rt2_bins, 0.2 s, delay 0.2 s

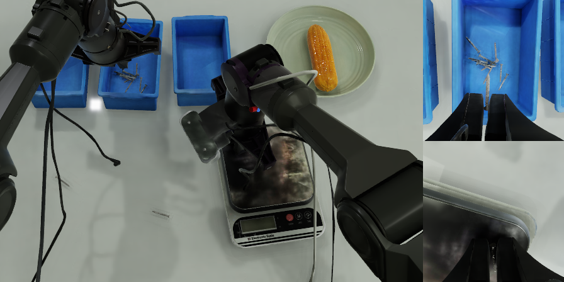R 368 -89 48, 0 0 -100, 89 45 0, 4. L 480 101 111, 27 -11 -96, -7 -99 10, 3. Camera -1 -2 856, 42 -5 -91, -3 -100 4

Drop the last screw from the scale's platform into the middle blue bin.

0 128 128 128 128 128 128 255 129 128 125 128 128 129 205
